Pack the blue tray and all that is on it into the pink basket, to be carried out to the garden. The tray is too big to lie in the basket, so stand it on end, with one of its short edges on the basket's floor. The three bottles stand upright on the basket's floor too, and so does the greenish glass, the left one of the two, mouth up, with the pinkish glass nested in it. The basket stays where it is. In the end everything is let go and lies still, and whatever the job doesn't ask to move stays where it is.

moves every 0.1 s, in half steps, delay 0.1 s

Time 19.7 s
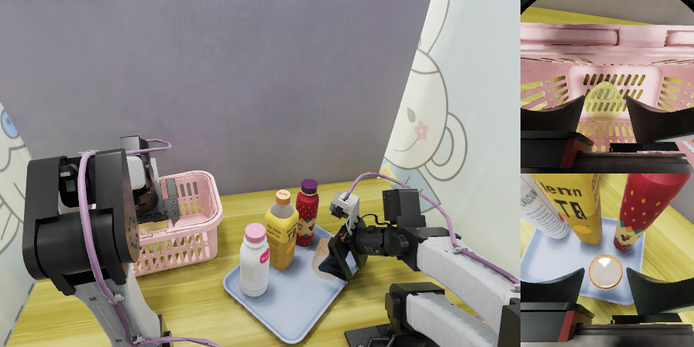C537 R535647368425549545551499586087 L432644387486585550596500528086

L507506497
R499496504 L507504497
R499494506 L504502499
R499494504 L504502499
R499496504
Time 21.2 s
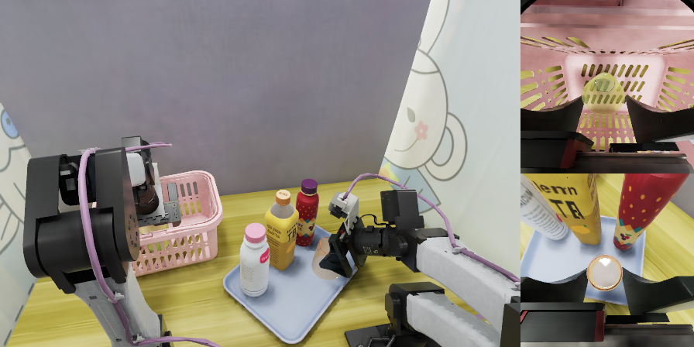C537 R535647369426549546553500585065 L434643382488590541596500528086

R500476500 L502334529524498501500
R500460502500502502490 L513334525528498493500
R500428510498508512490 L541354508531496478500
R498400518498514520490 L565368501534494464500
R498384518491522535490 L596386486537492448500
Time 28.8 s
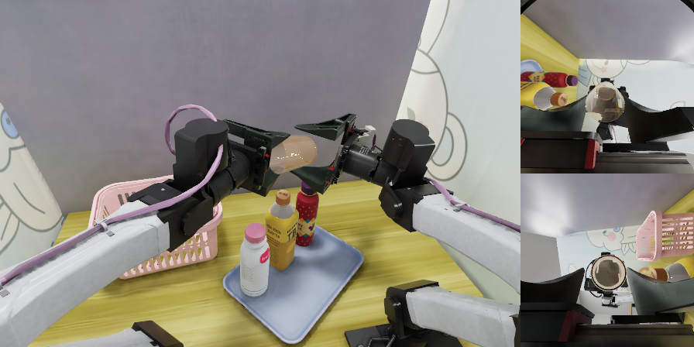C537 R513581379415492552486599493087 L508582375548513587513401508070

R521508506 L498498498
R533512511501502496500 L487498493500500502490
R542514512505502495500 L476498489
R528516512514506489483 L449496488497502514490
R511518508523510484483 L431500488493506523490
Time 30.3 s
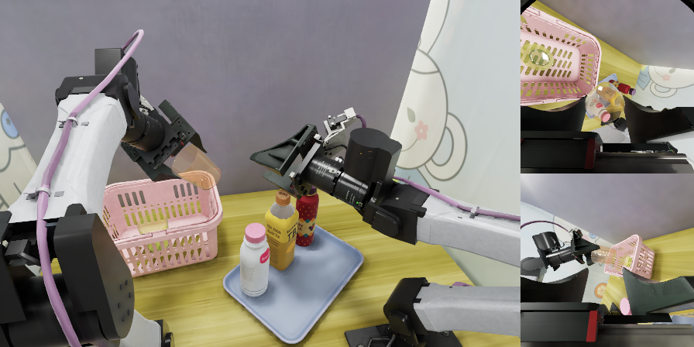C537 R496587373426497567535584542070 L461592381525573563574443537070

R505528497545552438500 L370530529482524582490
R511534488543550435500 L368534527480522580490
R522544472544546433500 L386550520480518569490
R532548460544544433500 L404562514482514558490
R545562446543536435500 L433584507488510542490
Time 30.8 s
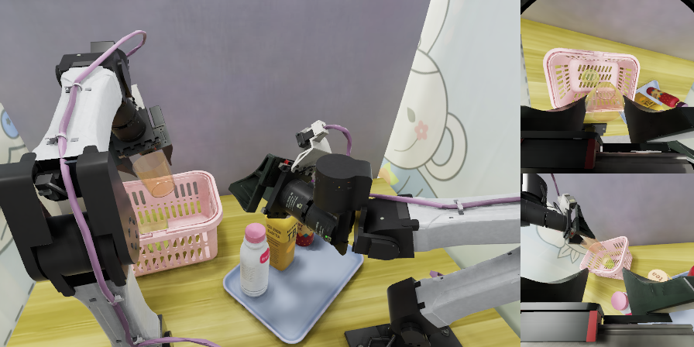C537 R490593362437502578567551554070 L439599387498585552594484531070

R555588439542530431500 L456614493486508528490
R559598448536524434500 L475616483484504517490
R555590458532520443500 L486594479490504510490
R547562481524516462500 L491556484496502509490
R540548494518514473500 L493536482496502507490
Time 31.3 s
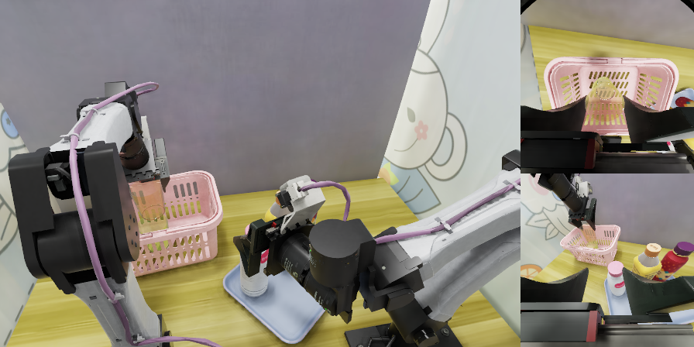C537 R494605346442504581581513558070 L433619389489587548596497527070

R529530506511512484500 L494514487499502506490
R523524509507510487500 L496504489501502506490
R518522510506508489500 L496500489501502506490
R515518507504506493500 L496500487
R513516507503506495500 L496500487
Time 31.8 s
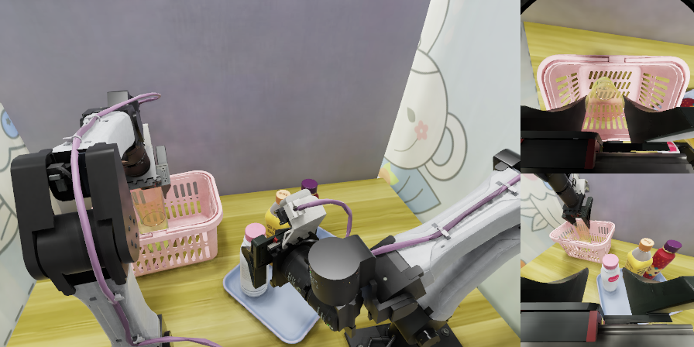C537 R497608345445504583583504555070 L433622388489587547596498527070

R511516506503504495500 L496502489
R509516506503504495500 L496500491
R507512504 L497500495
R504506501
hold
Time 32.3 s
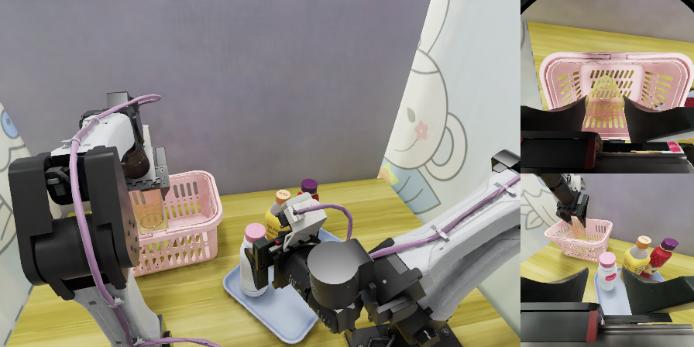C537 R498610346447504585585502553070 L432622387487587547596500527070

hold
hold
hold
R498502502 L500502500
R497502504 L500502500504500501490
R494504509 L498504498506500501490
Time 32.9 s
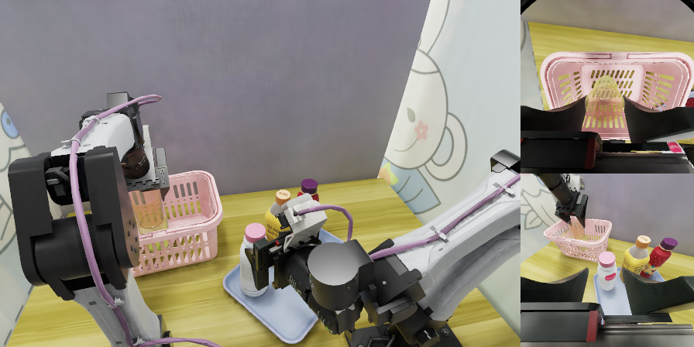C537 R498610346447504585585502553070 L432622387487587548596500526070

R493506515 L499504496506500501490
R488510520 L498512498506500501490
R485512524 L498520498
R481514523 L499530496
R479514522501494496500 L499536494
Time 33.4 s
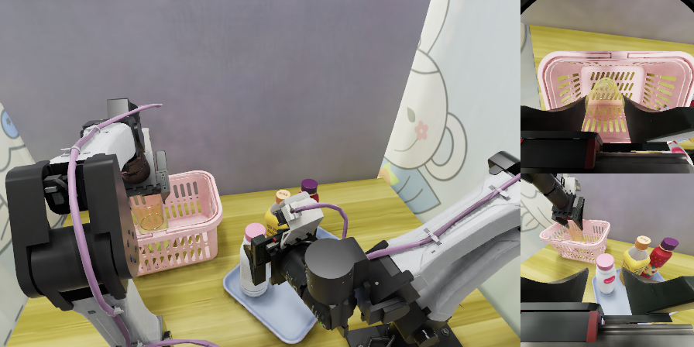C537 R498611349449503586586503551070 L432624387486585551596500526070

R479514524501494496500 L499538496
R478514526501494496500 L499536496
R479514524500494498500 L498528498
R477514522500492498500 L498524498
R483512515500492498500 L498518498
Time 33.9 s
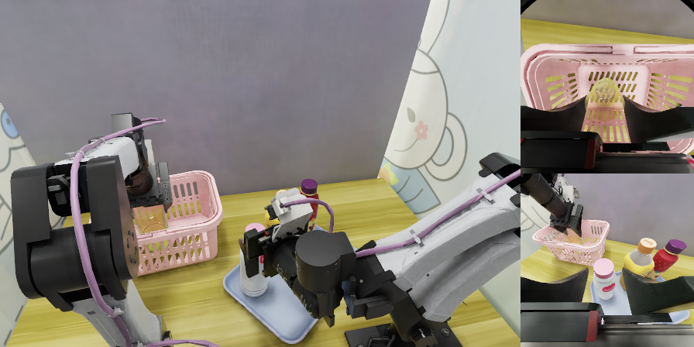C537 R495614355450503586586502550070 L432631386486585551596500526070

R486508511500492498500 L498514498
R489504506500494498500 L499512496498498500518
R491502504 L499510496498498500518
R491500502 L499510496498498498515
R493498503 L498506500
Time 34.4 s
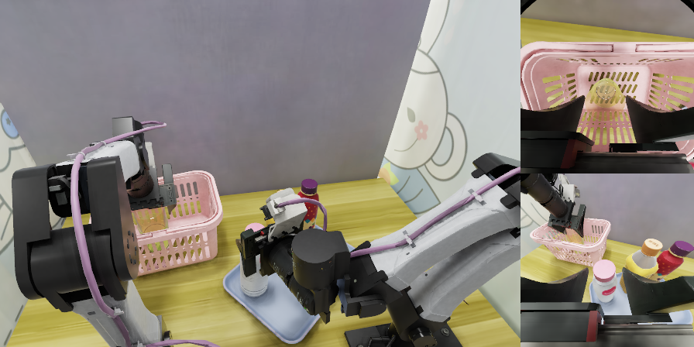C537 R494615356448504585586501552070 L432633386486584552596500526086

R493498503 L498504500
R493498503 L498504500
R496496501 L500504500
R498498502
hold
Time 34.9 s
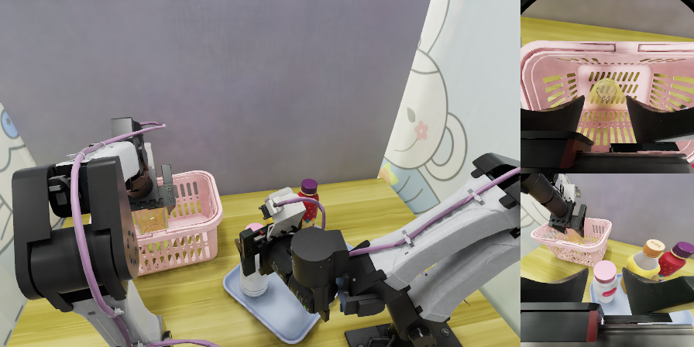C537 R493615356447504585585501553070 L432633386485584552596500527086

hold
hold
hold
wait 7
R500498500500500500460 L500494500
R500496500500500500460 L500488500
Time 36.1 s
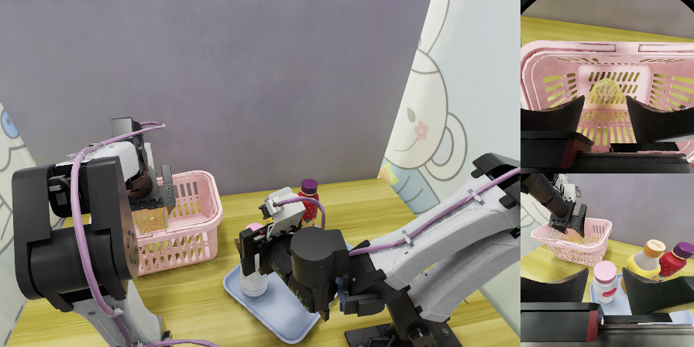C537 R493615356447504585585501553061 L432633386485584552596500527086

R500496500500500502460 L500462500
R500496500500500502460 L499436504
R500494500500500500460 L490400508511498506500
R500492500500500500460 L482380507520494510500
R500476500 L466382477529484518500
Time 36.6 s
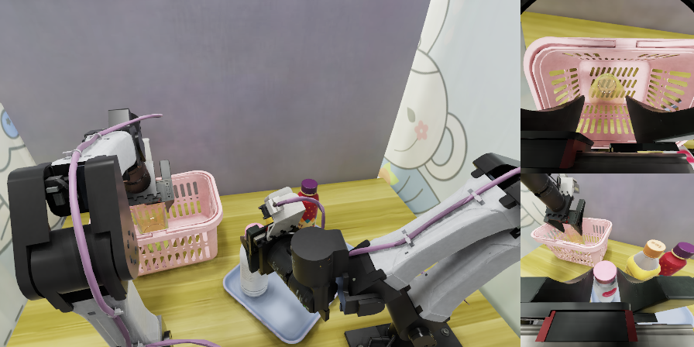C537 R493615356447504585585501553044 L432629383486587548596500527086

R498460500 L451384458540476524500
R494426499499500504490 L434402430547466532460
R488392500498498510490 L429434406546460536460
R468354498498492518490 L423456393542456535460
R450330496497488524490 L422460391542456535462
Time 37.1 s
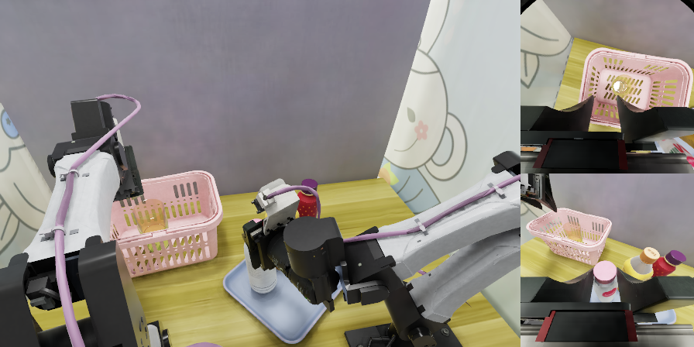C537 R493610356446509584583492555044 L422609372463564567589504545043

R430324492496482522490 L422460391542456537471
R418328490497478516490 L426462392542458537489
R403338487497476514490 L432466399536460534500
R395346485498474512490 L441470407533466531500
R387368494498472512490 L458478433524478523500
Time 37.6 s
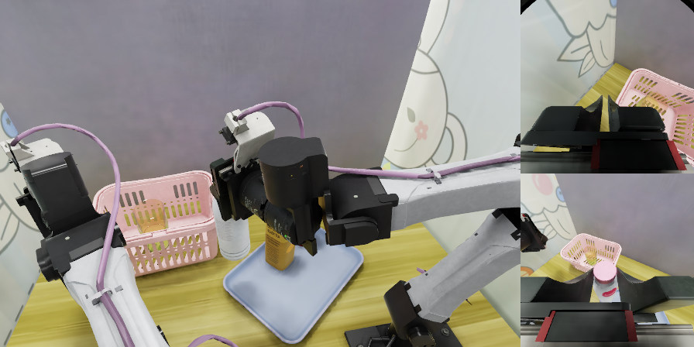C537 R478582356438510578578496563044 L405600350428526564567502574010

R380384501498472512490 L475486452517488518500
R369418513498472510490 L494492480508498510500
R360442519498470510490 L503494495503504507500
R353462524498470508490 L505496503501506504500
R351468524498470508490 L504494503
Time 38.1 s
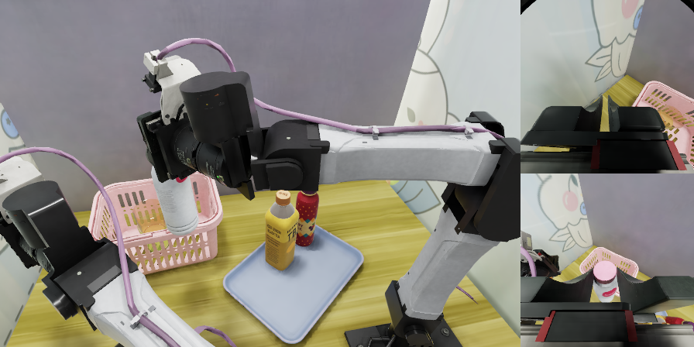C537 R453570360428512568568497573044 L400599342420513558559499581010

R355466522500470510490 L504494501
R361462522500470512490 L504494501
R387468516501474515490 L502494500
R408478510501478515490
R443486501503484515490
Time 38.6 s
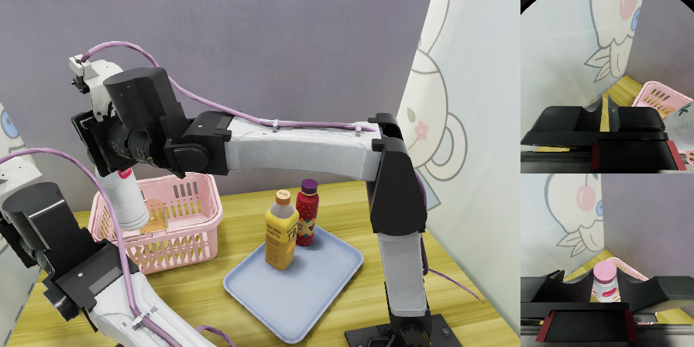C537 R425576368419518556556498583044 L400598342420511559560499580010

R464486497503488517490
R483478495503492517490
R495486495504496513490
R498490498502498509490
R500480498502498509490
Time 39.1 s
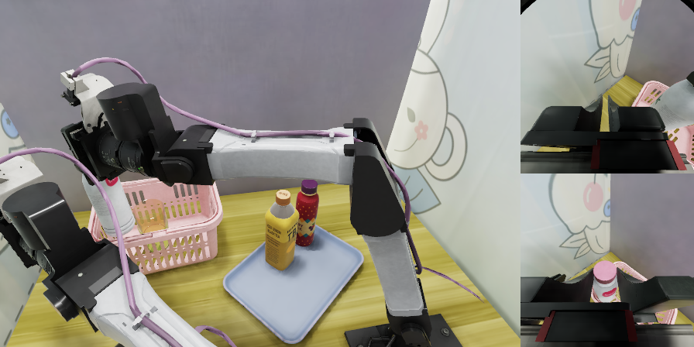C537 R419580368415515551552500586044 L400598342420511560560500580010

R501466496502498511490
R501466496502498511490
R501466496502498511490
R501466496502498511490
R503468496502498511490
R503474496502500509490
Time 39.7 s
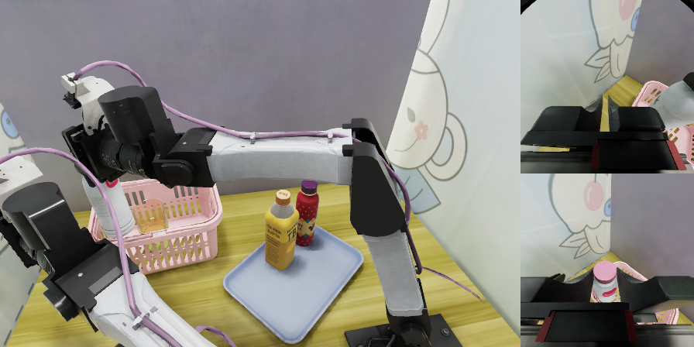C537 R418581368415514551551500586044 L400598342420511560560500580010

R505480497
R506482499
R507482497
R506482499
R506482499
R506484499
R504486499
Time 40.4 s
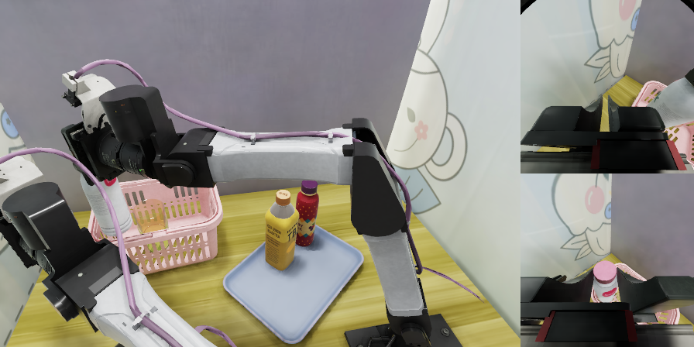C537 R418579368415512551551500586044 L400598342420511560560500580010

R502492498
hold
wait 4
R498506502
R498508502
R496520501
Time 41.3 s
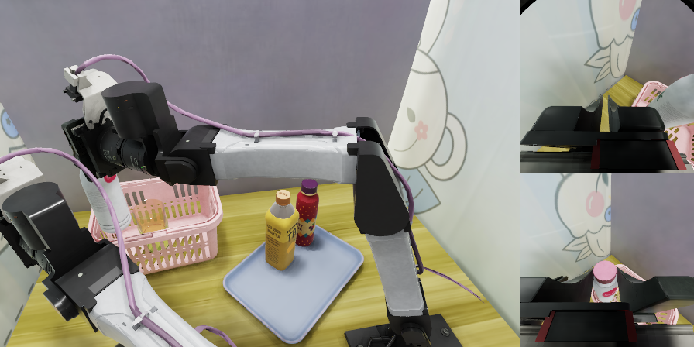C537 R419577368414510551551501586044 L400598342420511560560500580010

R495534503
R498552502
R498566502
R501584504
R503594505
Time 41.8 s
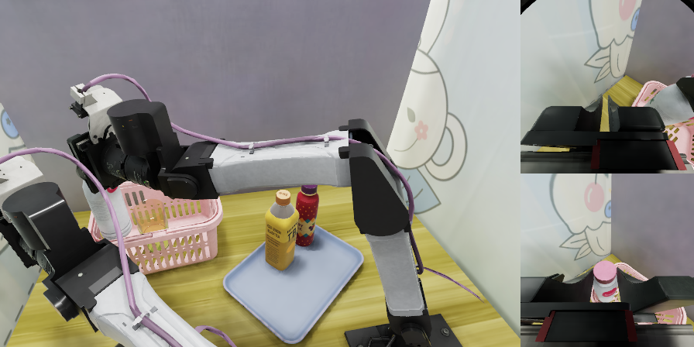C537 R418585368414509551551501586044 L400598342420511560560500580010

R507604507
R508612510
R506608513
R503608515499500494490
R500602512498500491490
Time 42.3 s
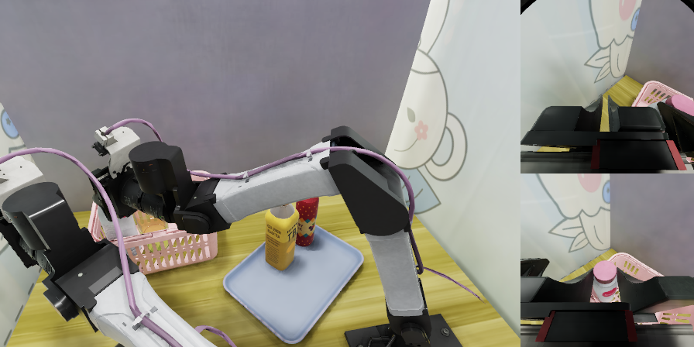C537 R420600368414506551551502586044 L400598342420511560560500580010

R496608509496498487490
R492606509497498485490
R490598508497498485490
R491584506496498487490
R493572507496498489490
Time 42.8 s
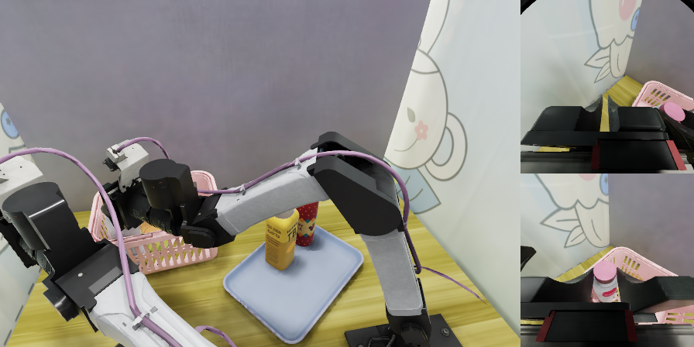C537 R421607369414505551552502586044 L400598342420511560560500580010

R493564507498498489526
R493562507496500489526
R493564507496500487522
R495576505495500483500
R495576505495500483500
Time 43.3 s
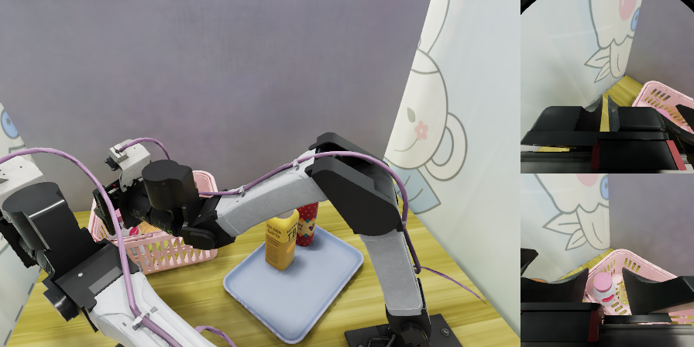C537 R421606369414502551551503586069 L400598342420511560560500580010

R495574505495500483500
R495568503495500485500
R496546501498498489500
R498520500
R500506500
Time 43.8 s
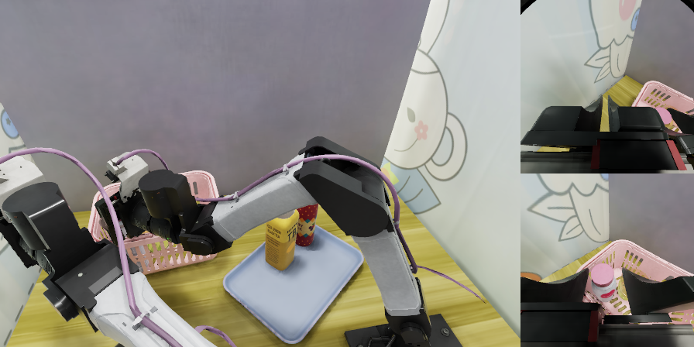C537 R420615370415509551552501586069 L400598342420511560560500580010

hold
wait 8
R507494495
R514488491
R537470489498502500500
R558446485
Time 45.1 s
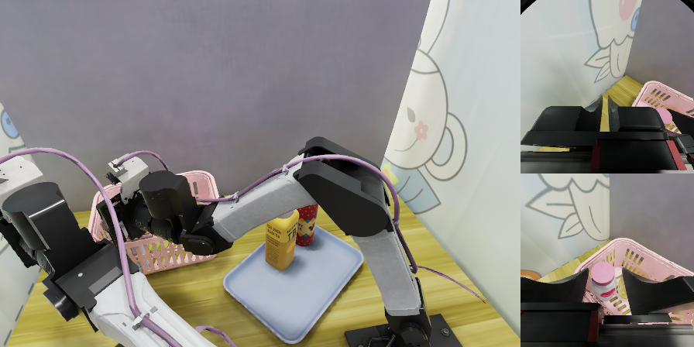C537 R421617370414512551551500586069 L400598342420511560560500580010

R589408493499506506495
R609394503499508506495
R630396524498512508500
R644406536498514510500
R651424540496516507500
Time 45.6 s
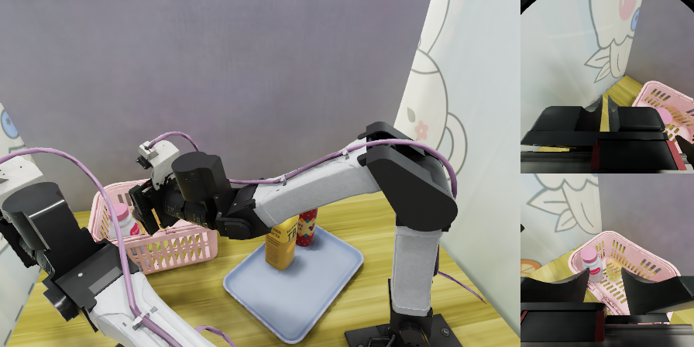C537 R441608371417516554555499584065 L400598342420511560560500580010

R650434534496516507500
R650440527496514509500
R650444525498514510500
R651452522498516512500
R648458515500516512500
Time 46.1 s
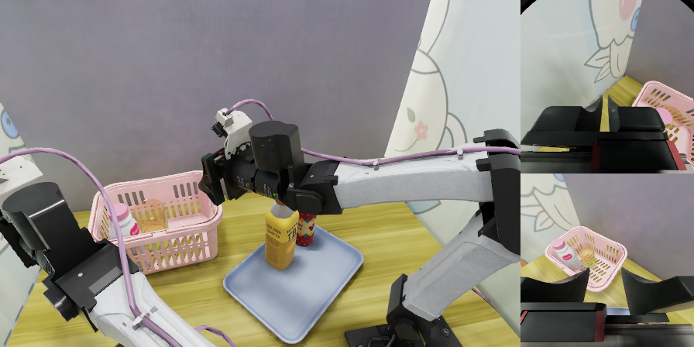C537 R471600380425519563564499577065 L400598342420511560560500580010

R649472509500518510500
R650480505500518510500
R645498498502520509500
R640514493503520507500
R624540484500518500500
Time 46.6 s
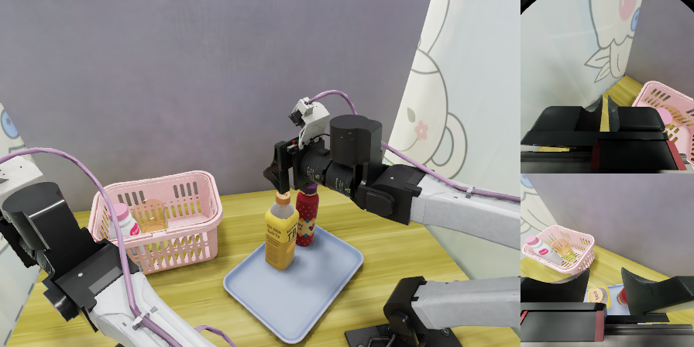C537 R508596385438516577578502563065 L400598342420511560560500580010

R610554479500514498500
R578554477500508498500
R555550478500504498500
R526528483
R511518488
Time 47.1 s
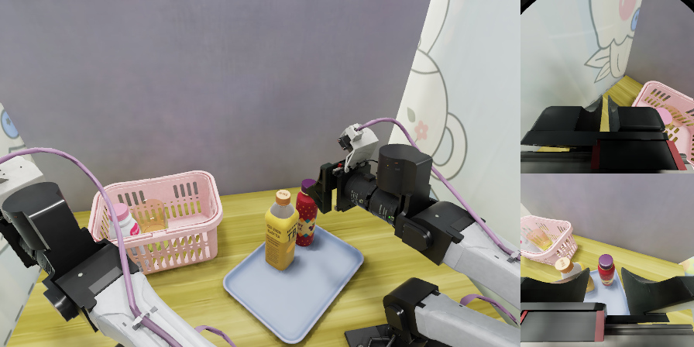C537 R529606382448518584585502552065 L400598342420511560560500580010

R500504490
R500500492
R501500494
R501500494
R501500494
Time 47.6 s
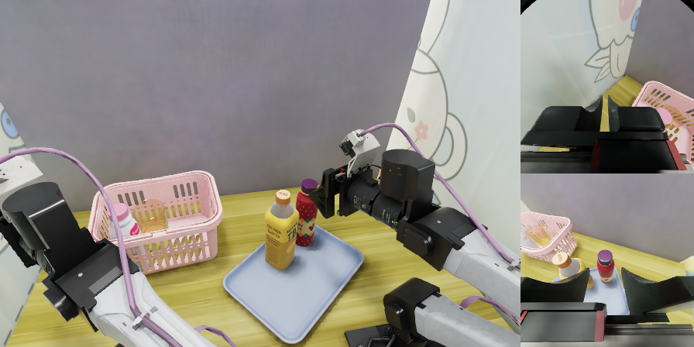C537 R530608381447518583585502553065 L400598342420511560560500580010

hold
hold
hold
hold
hold
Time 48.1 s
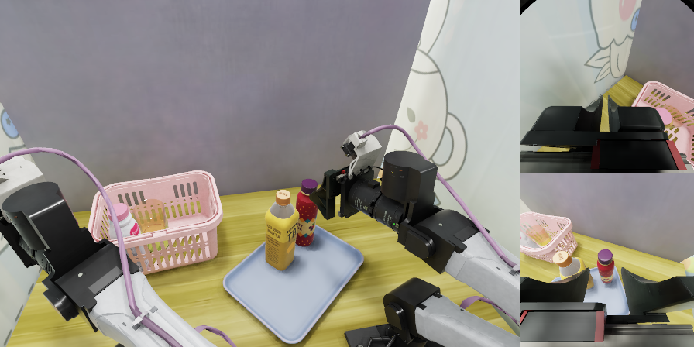C537 R530608381447517583585502553065 L400598342420511560560500580010

R495502503
R494504509
R488508520
R482512529
R479520537
R474524538
R477524536
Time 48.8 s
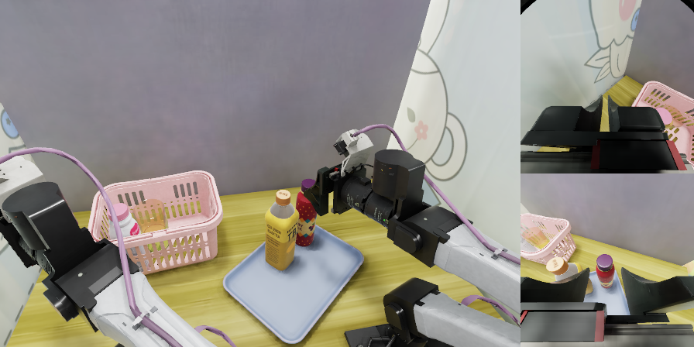C537 R528610386447517583585502553065 L400598342420511560560500580010

R477522532
R483516525
R486510518
R492506511
R495498505
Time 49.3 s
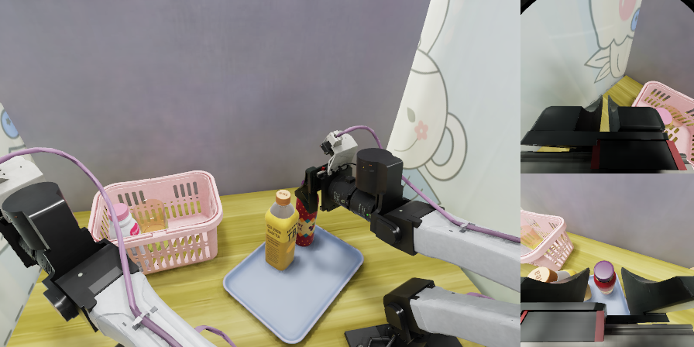C537 R524615391447519583584502554065 L400598342420511560560500580010

R497496504
R497496504
R497496504
R497496504
R498498502
hold
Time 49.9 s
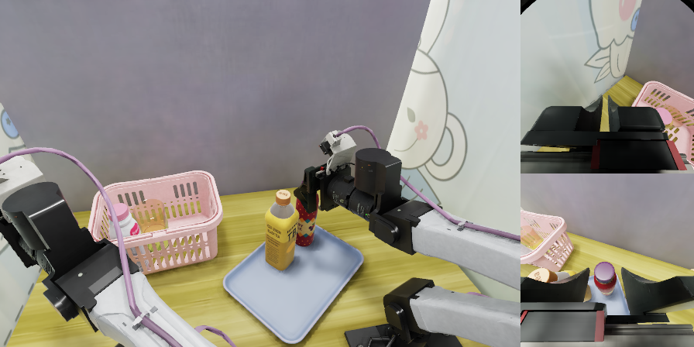C537 R523615391447519582584502554065 L400598342420511560560500580010

hold
hold
hold
hold
hold
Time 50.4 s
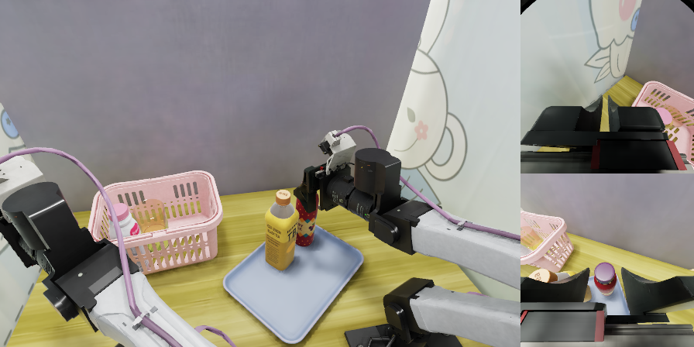C537 R523615392447519583584501554065 L400598342420511560560500580010

R500500500500500498460
R500500500500500498460
R500500500500500500460
R500500500500500500464
R500500500500500500465
